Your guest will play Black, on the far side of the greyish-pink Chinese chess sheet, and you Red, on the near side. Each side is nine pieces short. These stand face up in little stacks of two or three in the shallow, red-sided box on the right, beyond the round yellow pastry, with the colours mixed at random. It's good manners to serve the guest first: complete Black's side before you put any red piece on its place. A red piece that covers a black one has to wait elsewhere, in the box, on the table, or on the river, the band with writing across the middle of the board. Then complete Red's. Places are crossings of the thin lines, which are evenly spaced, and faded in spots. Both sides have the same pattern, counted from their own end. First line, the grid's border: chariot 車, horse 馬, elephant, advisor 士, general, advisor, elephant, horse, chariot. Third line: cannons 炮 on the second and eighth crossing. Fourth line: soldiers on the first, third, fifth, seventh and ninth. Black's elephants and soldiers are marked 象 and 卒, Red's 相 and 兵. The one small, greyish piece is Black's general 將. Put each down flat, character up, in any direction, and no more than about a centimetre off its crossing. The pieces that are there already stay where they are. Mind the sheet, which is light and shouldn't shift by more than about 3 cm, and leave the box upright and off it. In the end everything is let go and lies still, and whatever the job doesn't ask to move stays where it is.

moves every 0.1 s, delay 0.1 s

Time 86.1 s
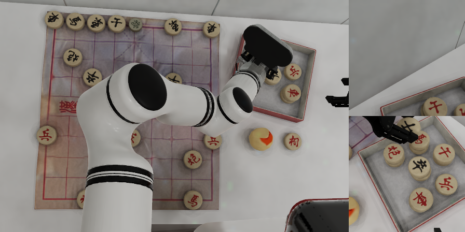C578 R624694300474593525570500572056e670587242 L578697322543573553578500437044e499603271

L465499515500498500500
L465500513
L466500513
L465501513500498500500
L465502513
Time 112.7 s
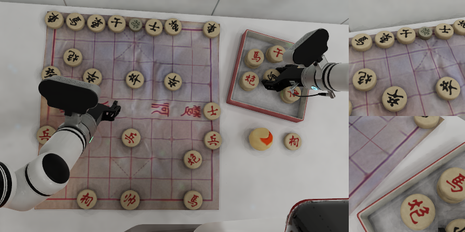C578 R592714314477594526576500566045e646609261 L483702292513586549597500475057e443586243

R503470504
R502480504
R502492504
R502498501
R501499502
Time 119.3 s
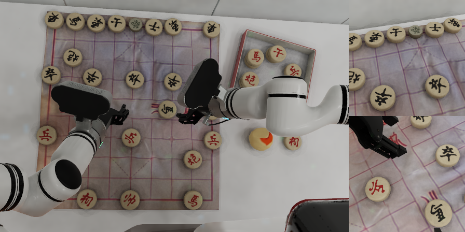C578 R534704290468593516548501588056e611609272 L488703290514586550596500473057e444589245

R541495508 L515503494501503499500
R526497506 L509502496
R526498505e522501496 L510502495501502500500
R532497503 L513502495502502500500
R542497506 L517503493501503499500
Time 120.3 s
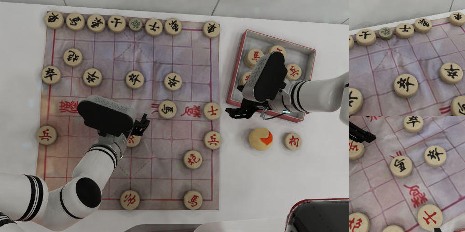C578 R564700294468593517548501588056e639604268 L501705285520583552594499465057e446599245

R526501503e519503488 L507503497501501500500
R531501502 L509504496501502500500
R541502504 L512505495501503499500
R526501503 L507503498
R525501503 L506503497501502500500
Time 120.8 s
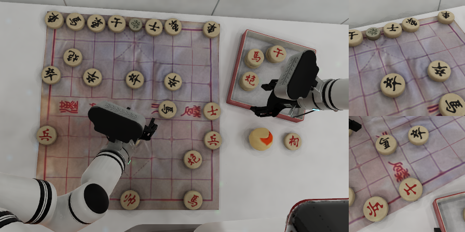C578 R579700295468593517548501588056e650602261 L505707284522582553592499462057e447603245

R531501503 L508504497502502500500
R538502505 L510504496501502499500
R538502504e519499481 L510504495501503499500
R538503504e518501480 L510505496502504499500
R531504501 L508504496
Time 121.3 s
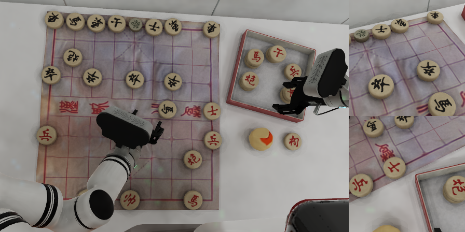C578 R593701297468593517547500588056e658600255 L510708282526580554590500457057e448607244

R526504502 L508503496501502499500
R523503503 L507503497501503499500
R523504502 L505503497501503500500
R518504502 L505503497
R515504502 L505502498501501499500
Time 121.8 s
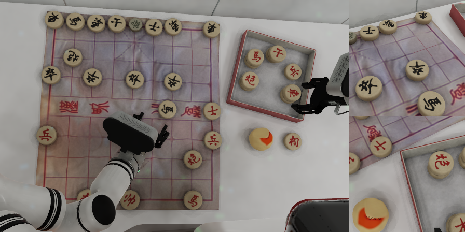C578 R605703298468593517548501588056e663600249 L513710281529579555588500453057e449610243

R513504501 L504502498
R510503501 L503502498e503502502
R508504502 L504502498500501500500
R506505502 L504500500
R504506501 L503501500
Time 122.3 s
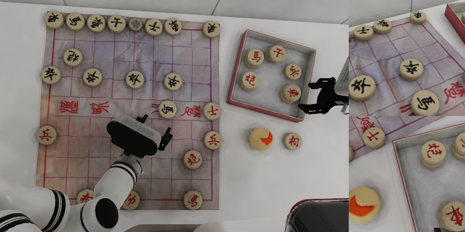C578 R610705298469593517548500588056e664601247 L516711280530578555588499452057e450612244

R503506500 L503501500
R503505500 L503501499
R501503500
hold
hold
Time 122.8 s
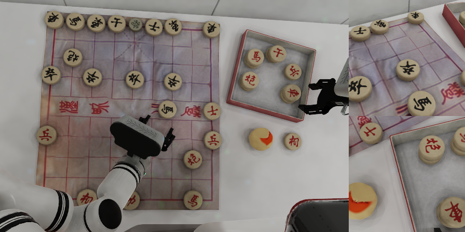C578 R611707298468593517548501587056e664602247 L517711279531578555588499452057e451613244

hold
hold
hold
hold
R495499503 L504499508
R489499507 L508498515
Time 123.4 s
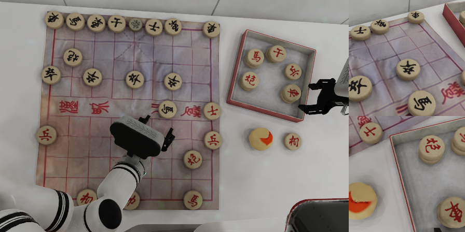C578 R611707299468593517549501587056e664602247 L517711280530578555588500452057e451613244

R485500509 L512497520
R486503507 L512500518
R490503504 L510500515
R493505503 L508503510
R495507502 L507505509
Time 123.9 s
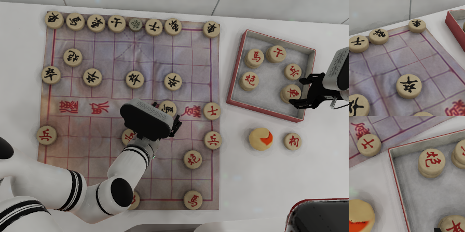C578 R606708302468593517549501587056e660604251 L521711288530578555588500452057e455612250

R495507501 L506505507
R496505501 L505503505
R498504501 L503504503
R500505501 L502506502
R500506500 L502506501
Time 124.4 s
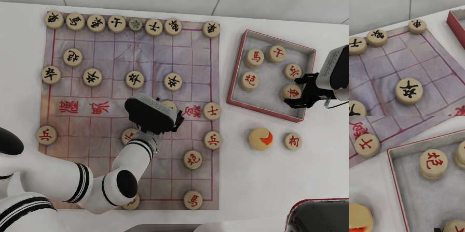C578 R604711303468593517549501587056e658606252 L523713291530578555588500452057e458613251

R499506499 L502507500
R500505499 L502505500
R501503499 L502502500
R501501499
hold
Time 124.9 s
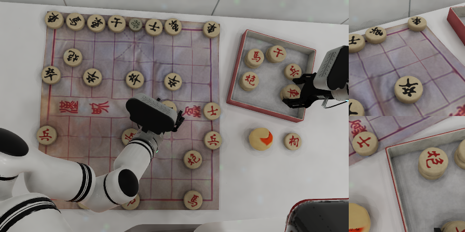C578 R604712303468593517549500587056e658608252 L523716291530578555588500452057e458615251

hold
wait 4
R500500500501500499481 L500500500500501500480
R500500500501500499481 L500500500500501500480
R500499501500500500488 L499499500501500500488
R501499501500500500493 L498500500501500500493
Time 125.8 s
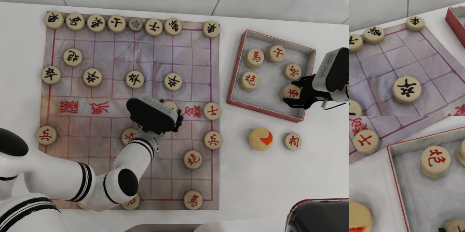C578 R604713303469593517548500587045e658608252 L524716291531578555587499451045e458615251

R499499501501500500493 L499500500500500500493
R499500501501500500493 L500500500500500500493
R501499500 L500498500
R501497499 L500497500
R500489499 L499492500
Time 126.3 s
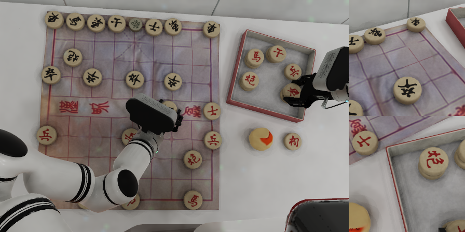C578 R604712303469593518548500587045e658607252 L524715291531578555587499451045e458614251

R500483500 L499487501
R500477502 L499482502
R500474501 L498480502
R501483502 L498487503
R501494502 L498496503
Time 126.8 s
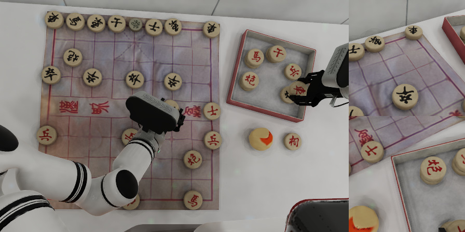C578 R604703303469593517549500587045e660601252 L524708291531578555587499451045e457610253

hold
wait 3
R494500500500500500504 L503498511500500500504
R489501499 L506497520500501500500
R483501496 L509494528500502500500
R481501495 L510494531500503500500
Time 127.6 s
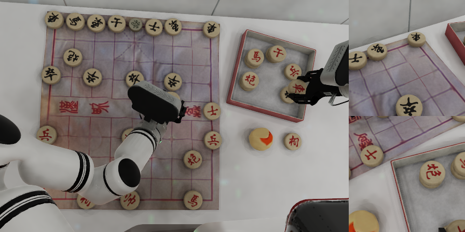C578 R601702303469593518549500587045e660600253 L525707297531578555587500451045e459607256

R482501497 L510493530
R480501496 L510494529500503500500
R477500495 L511493531500503500500
R475499494 L511491534500503500500
R484500496 L508495519
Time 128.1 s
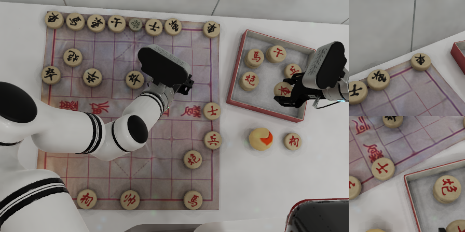C578 R592702301469593518550500587045e656601257 L529704313533578553585500447045e465600263

R483500496 L508497520
R478500495 L510500527499502500500
R473499494 L513497532500503500500
R471500493e485513507 L515500529500504500500
R469501493e482515508 L515502529500504500500
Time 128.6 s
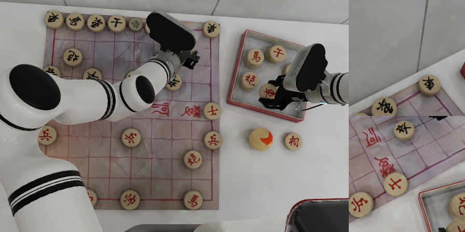C578 R582701299469593518550499587045e650603261 L533702328535578553583501444045e471598267

R473500494 L512502520499503499500
R472501494 L512504517499504499500
R467502494 L511507522499504500500
R475502494 L507506513
R476504494 L510507507499504500500
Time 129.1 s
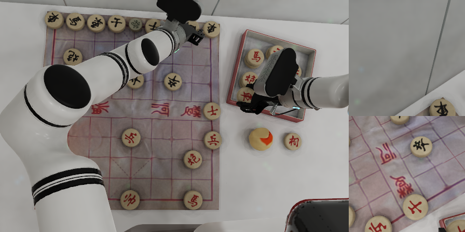C578 R568702296469593518549500587045e641609265 L537703342537577551580501441045e479603269

R471506494 L509510512499504500500
R475503492 L505508508
R477504493e482513501 L507513497
R474507494e476516501 L504515501
R465507491 L503515499
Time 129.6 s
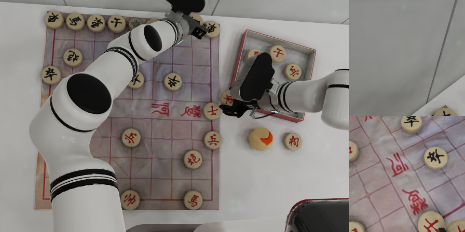C578 R557704295470594518549499587045e632613267 L539706347539577550578501438045e484609268

R468507492 L506515493
R471507493 L505511494
R473508492 L501510496
R477509493 L501508497
R479509493 L501508497
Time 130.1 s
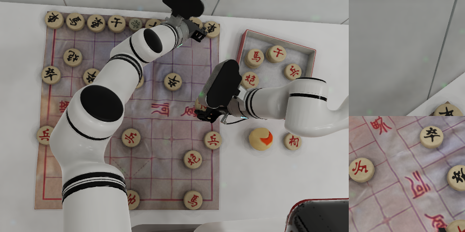C578 R543708292469593518549499587045e619618267 L540712347539578550578501438045e488615266

R487506495 L502505497
R490508496 L501505497
R492511498 L501505498
R493508496 L501505498
R495507496 L501504497
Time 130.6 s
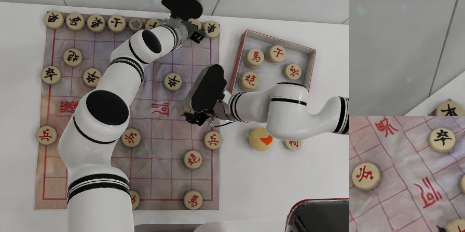C578 R537712291469593518549500587045e613620266 L540714347539578550578501438045e490618265

R498508498 L500503498
R499508497 L499503499
R499506497 L501503499
R499506497 L502503498
R499507498 L502502497
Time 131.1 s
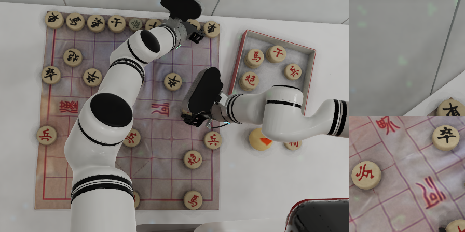C578 R537715291469593518549499587045e612621265 L539715347539578549578501438045e491619264

R500508498 L501501498
R499506497
R499503497
R499502497
R499502498
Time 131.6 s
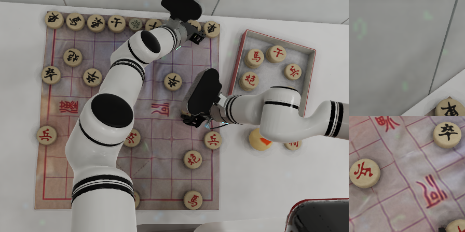C578 R537717291469593518549499587045e612622265 L540715347539578549578500437045e492619264

R499502498
R499501497
R500501498
hold
hold
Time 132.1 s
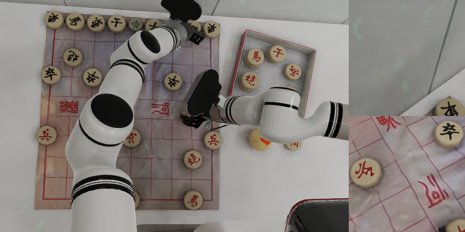C578 R537717290469593518549500587045e612623264 L540715347539578549578500437045e492619264

hold
hold
R500500500500500500514 L501500500500501500514
R500500500500500500513 L501500500500501500507
R500500500500500500509
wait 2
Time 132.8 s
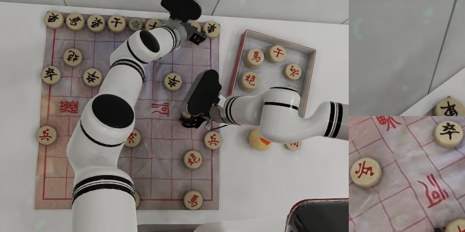C578 R537717290469593518549500587056e612623264 L540715347539578549578500437052e492619264

hold
hold
R500499500 L499498501
R500498500 L499496501
R500496500 L498494501
R500495501 L496493503
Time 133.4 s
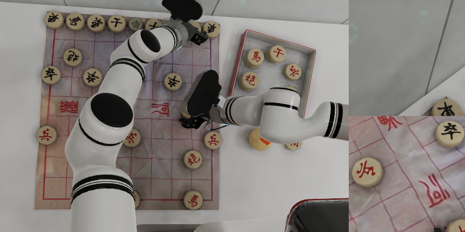C578 R536717290469593517548500588056e612622264 L541714346540578548577499437052e491618264

R500494503 L495492504
R500493503 L496492504
R500493502 L496492504
R500493502e500491506 L496491503
R500492503e500490506 L496491503
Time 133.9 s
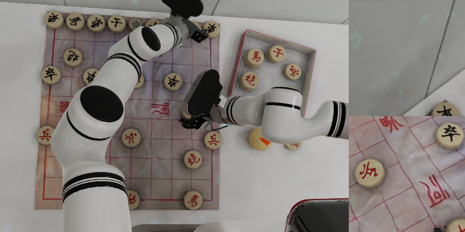C578 R536715289469593517549500587056e612621265 L540711346540578548577499437052e488615266

R501491504 L496490504
R501492503 L498491503
R500491503 L499492501
R505487503 L500489499
R511483504 L500486498500501501500
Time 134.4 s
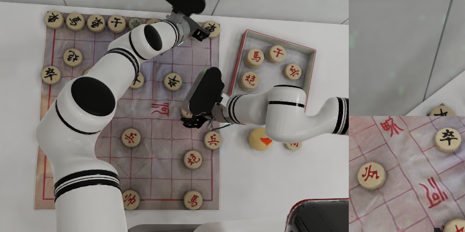C578 R537711289469593517548500588056e614618267 L541707345540578548577499436052e485610268

R523484507500499500500 L504485494500503502500
R533488508500498500500 L507486489500504502500
R531492509 L507489490500504501500
R531493508500499500500 L506490490499503502500
R533493506500497500500 L509492484499504502500
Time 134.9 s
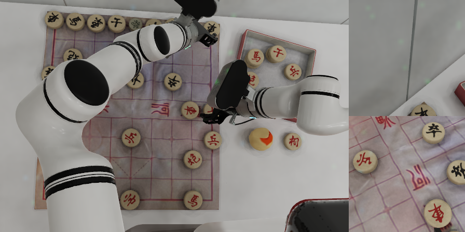C578 R548705291468593516545500590056e625614268 L544702339541580544573499432052e484601270

R537494508e532497491 L514490482499505502500
R536496508500499500500e531498488 L511493482499504502500
R538498506500498500500 L513493483500505502500
R537497507500499500500 L512496482499505502500
R536497507500499500500 L512496483499505502500
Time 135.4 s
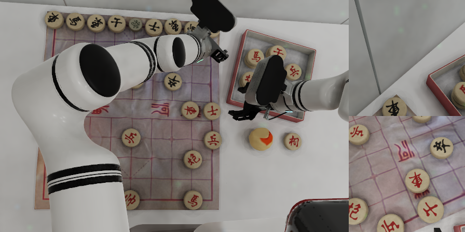C578 R566703294467593514539500592056e641611264 L551700328542583537567500426052e487592273

R537499507500499500500 L512498483499505502500
R537500507500499500500 L512499483499505502500
R537501507500499500500e521499484 L512501483499505503500
R537502507500498500500e519501483 L513502482498506503500
R533504504 L512502485499505502500
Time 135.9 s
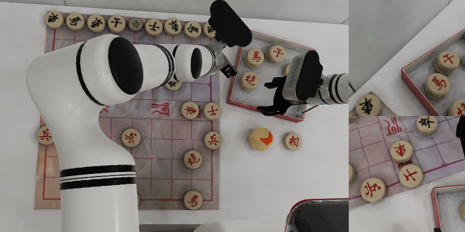C578 R583703297466593512533500594056e652608258 L557700318541586531560500420052e493587274

R532503504500499500500 L510504483498505502500
R533503506500497500500 L511505481498507503500
R525502505 L508504487499505502500
R520501503500500500500 L507504489499505502500
R520501503500497501500 L506505489498505503500
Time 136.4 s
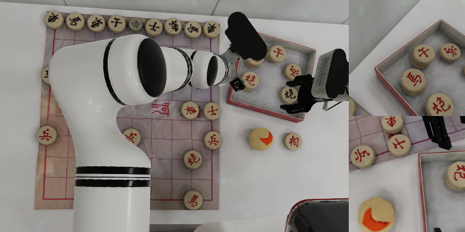C578 R598706299466593510529500596056e658607252 L562702311540588524552500414052e499586274

R521501504 L507504491498505502500
R515499503500500500500 L505504493499504502500
R513499502 L503505493500503502500
R513500502500499500500 L504505493500503501500
R510500502 L503504496
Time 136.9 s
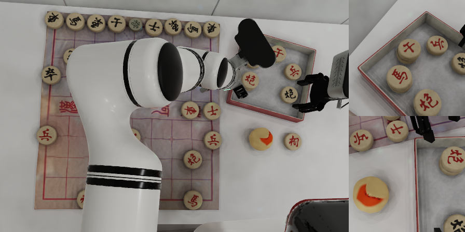C578 R606706300465593509525500597056e660607250 L565704307539590520545500411052e503586274

R508499502 L502504498499501501500
R507499502 L501505498
R508499503 L501505498
R508498502 L500505498
R507498502 L500505499
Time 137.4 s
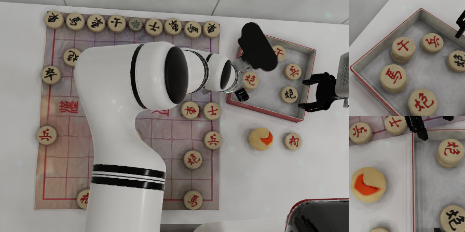C578 R610707300465593509524500597056e660608249 L566706305538591518544500410052e504588274

R504499502 L499503499
R502499502
R501498501
R500498501 L499500502
R500498501 L499500502
R501499501
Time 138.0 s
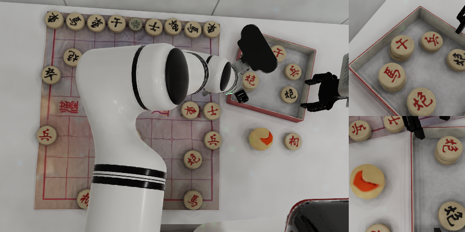C578 R611707300465593509525500597056e660608249 L566707305538591518544500410052e505589273

R501499501
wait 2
R494503502 L507500504500501500506
R487506503500499501500 L514499507500501500506
R482511503501499503500 L520500505
R483512502501499503500 L521503503
R488510500 L516503502
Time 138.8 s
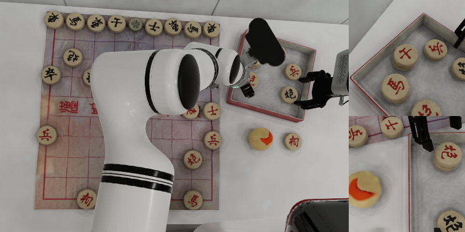C578 R607709302463592510525499597056e658610250 L571707309538591519544501410057e508591273

R492510499500500502500 L512505499
R494510500 L510507499
R494509499500500502500 L509507499
R495506500 L506506497
R496506500 L504506497
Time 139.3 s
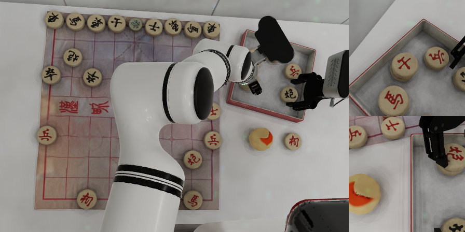C578 R604713302461592510524500597056e656614250 L576709311538591519543501410057e513596271

R497506500500500502500 L503507498
R497507500 L503507497
R497508499 L503508497
R496504499 L502505497
R497501499 L501502497
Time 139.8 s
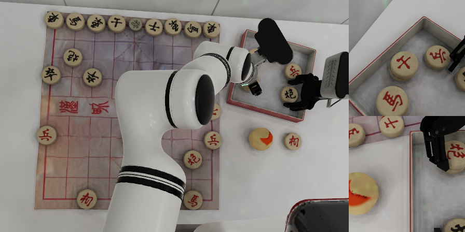C578 R604716302459591510524500597056e655616250 L576712311538591519543500410057e514599270

L502501497
L502500498
L501500498
hold
hold
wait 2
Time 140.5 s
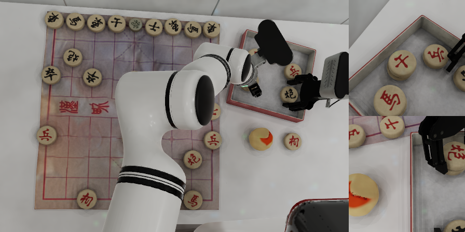C578 R603716302459591510524500597056e655617250 L577712310538591518543500410057e514599270

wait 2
R500501500500500500480 L500500500500500500480
R500501500500500500480 L500500500500500500480
R501500500500500500488 L500500500500500500488
R501500500500500500493 L500500500500500500494
R501500500500500500493 L500500500500500500494
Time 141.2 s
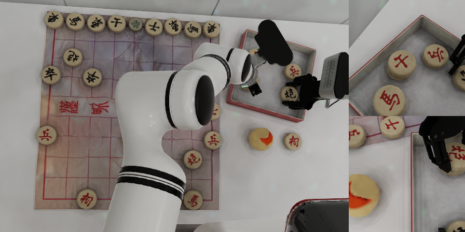C578 R603717302459591510524500597045e655616250 L577712310538591518543500410044e514599270

R501500500500500500493 L500500500500500500494
R501498500 L500498500500500500504
R501495500 L500496500
R501487500 L500489502
R501481501 L500483503
R502475502 L500476504
R501470503 L500472504
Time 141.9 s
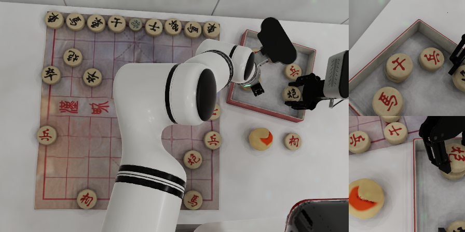C578 R603711301459591509524501597045e657614250 L577708309538591517543499410044e513595271

R501480504 L500482505
R501492504 L500493506
R500498502
R500498502
R500498502
R499498502
R499498501
R500499501
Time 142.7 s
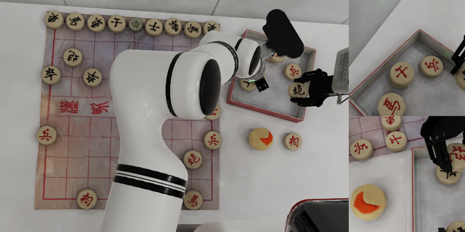C578 R603705302459591510524500597045e659609250 L577702311538591518543500410044e513588272

hold
hold
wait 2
R492500502500501500504 L490501497
R485500504500502500500 L481501495
R476500506500503500500 L470499497
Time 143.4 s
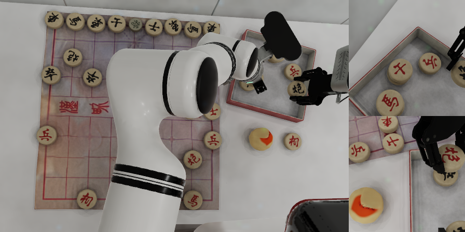C578 R602705303459591511526500597045e658609251 L575702309538591517542499409044e511588272

R473500507500505500500 L465497499
R475499506501504500500 L469498499
R475499506501504500500 L470497499
R472499507500505500500 L467496496
R468498508500505500500 L463496496
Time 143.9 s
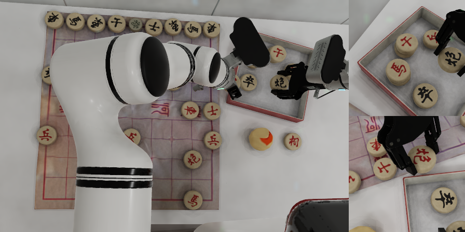C578 R590704307461591515537500593045e653610255 L559702305538591517542499409044e497584274

R468498508501506500500 L463497498
R468498508501505500500 L463498498
R469499507500505500500 L463498496
R469500508500506500500e476510510 L463499495
R469502507500505499500e475512509 L463500496
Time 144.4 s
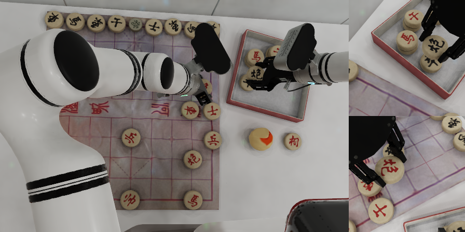C578 R574703312463591520549500587045e644611262 L541701301538591517542499409044e480582271

R468503506500505500500 L462501495
R467503506500505500500 L462503493
R469504507500506500500 L462505493
R469504506500506500500 L462505493
R471506505500506500500 L462506492
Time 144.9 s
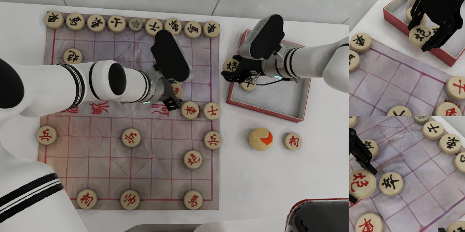C578 R559704316466591525560501580045e630615266 L524702298539590518542500409044e463584264

R471506505501506499500 L461507492
R475506504501505499500 L465507492e472511475
R474507503500505500500 L465507492e473512474
R474508505500508500500 L461510490
R478505502500505500500 L471508492
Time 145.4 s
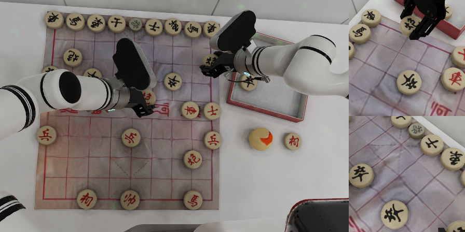C578 R547707320471591530571500571045e616617268 L507705294539590518542500409044e450590253

R481506501500502500500 L478508493
R485509503500504500500 L480508496
R485508500 L480510494
R489509499500501501500 L490511494
R495510499 L495511497
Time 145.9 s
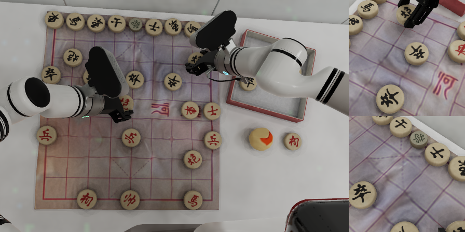C578 R540711322472591532575500566045e604618267 L496709292538591518543500410044e445594246

R496509498 L497510498
R497507499 L499508498
R497506499 L500507498
R498506498 L501507499
R498507498 L501507500
